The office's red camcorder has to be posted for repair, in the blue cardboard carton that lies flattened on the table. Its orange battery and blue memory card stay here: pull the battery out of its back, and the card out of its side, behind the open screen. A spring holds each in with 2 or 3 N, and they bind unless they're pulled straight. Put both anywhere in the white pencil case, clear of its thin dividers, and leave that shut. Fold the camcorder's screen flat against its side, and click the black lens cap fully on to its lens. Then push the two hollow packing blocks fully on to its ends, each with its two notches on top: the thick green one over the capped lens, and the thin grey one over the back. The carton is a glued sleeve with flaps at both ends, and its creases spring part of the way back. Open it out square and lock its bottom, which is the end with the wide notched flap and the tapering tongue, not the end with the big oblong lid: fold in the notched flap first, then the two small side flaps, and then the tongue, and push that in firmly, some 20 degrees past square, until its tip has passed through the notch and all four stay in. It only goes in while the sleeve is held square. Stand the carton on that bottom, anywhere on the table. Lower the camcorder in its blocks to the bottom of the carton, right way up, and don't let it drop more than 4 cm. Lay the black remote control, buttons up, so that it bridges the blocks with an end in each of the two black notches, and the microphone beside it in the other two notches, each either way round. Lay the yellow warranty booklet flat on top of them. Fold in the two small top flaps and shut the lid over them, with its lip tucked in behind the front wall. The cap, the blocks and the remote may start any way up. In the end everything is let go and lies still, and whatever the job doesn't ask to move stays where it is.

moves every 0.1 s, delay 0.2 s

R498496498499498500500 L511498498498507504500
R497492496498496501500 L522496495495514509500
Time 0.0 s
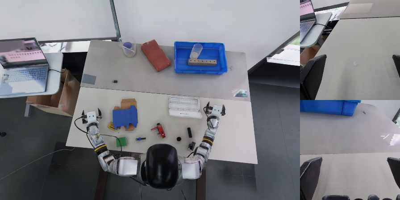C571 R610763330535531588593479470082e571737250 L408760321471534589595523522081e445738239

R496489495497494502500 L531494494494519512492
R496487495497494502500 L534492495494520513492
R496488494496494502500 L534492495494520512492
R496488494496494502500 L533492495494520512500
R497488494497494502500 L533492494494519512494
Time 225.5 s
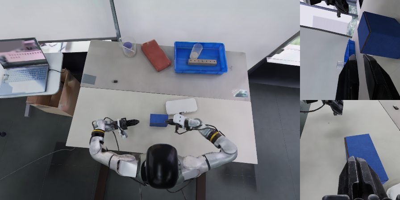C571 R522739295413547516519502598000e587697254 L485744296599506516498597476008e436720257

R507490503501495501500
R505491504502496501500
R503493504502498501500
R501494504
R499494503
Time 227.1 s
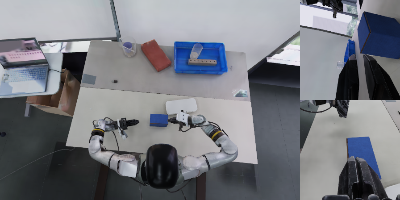C571 R524735296412546510511500599000e587696254 L485744296599506516498597476008e435718258

R516492499500500500529 L491501498500501501520
R513493498499500501510 L492501499
R510495499 L493501499
R509496499 L494502499
R508497499 L494501499
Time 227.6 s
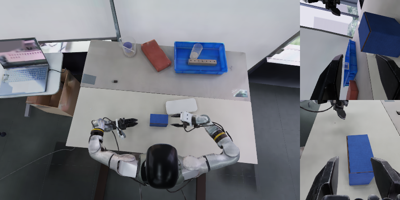C571 R530732295412546510511501599040e588694251 L482743296599505515498597477039e435717258

R508497499 L494501499e498492502
R508498499 L494501499e498491502
R507498499 L496502499
R505500499 L499504497
R502501499 L499502499
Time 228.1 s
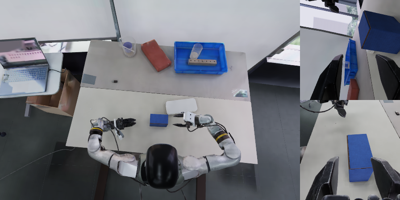C571 R533731295412546510511501599040e588693250 L480743296599506515498597477039e435715259

hold
L499502499
L499502499
L500502499
hold
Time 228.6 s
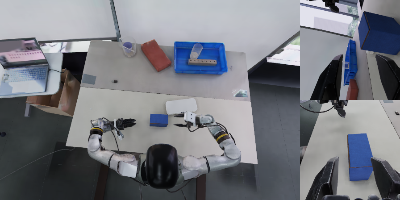C571 R533731295412546509511501599040e588693249 L480743296599505515498597477039e434715259

hold
hold
hold
hold
hold
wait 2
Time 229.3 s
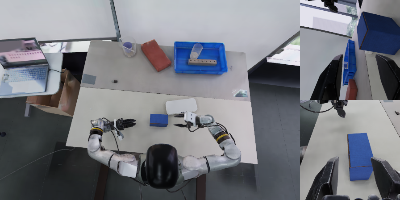C571 R533731295412546509511501599040e589693249 L480744295599506515497597477039e434715259

hold
hold
hold
hold
hold
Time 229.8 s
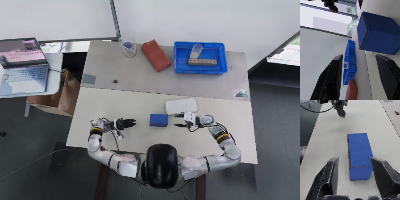C571 R533731295412546509511501599040e589693249 L480744295599506515497597477039e434715259

hold
hold
hold
hold
hold
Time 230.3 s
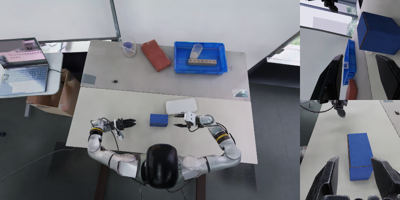C571 R533731295412546509511501599040e589693249 L480744295599506515497597477039e434715259

done
